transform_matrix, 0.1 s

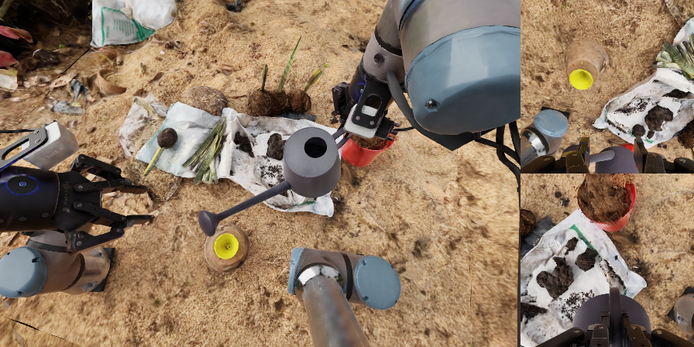R 310 -343 401, 3 -3 -100, -81 -59 0, 14. L 128 49 441, 17 -53 -83, 95 31 0, 48. Camera 46 -163 788, 38 2 -93, 2 -100 -1
right matrix: 0.593 -0.805 0.027 0.310 -0.805 -0.593 -0.030 -0.343 0.040 -0.004 -0.999 0.401; gripper: 0.014
left matrix: -0.253 0.952 0.172 0.128 0.790 0.306 -0.531 0.049 -0.558 0.002 -0.830 0.441; gripper: 0.048

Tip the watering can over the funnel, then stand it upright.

right matrix: 0.348 -0.937 0.013 0.312 -0.938 -0.348 0.000 -0.402 0.005 -0.012 -1.000 0.385; gripper: 0.000
